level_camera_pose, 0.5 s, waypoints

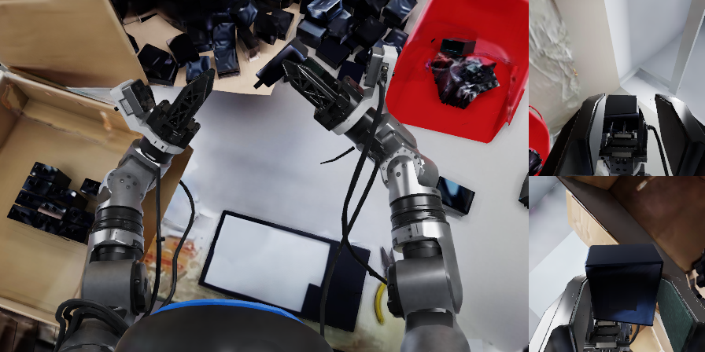R 35 486 319, -76 -36 54, 17 68 71, 42. L -75 506 307, 60 -62 52, -12 -70 -70, 36. Camera 753, 0 94 33, 100 0 0
R509622330424464554517568571042 L481627327560438552488430430036

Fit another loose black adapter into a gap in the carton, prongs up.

R505618331426459554515568571000 L484624327560437549486431428036
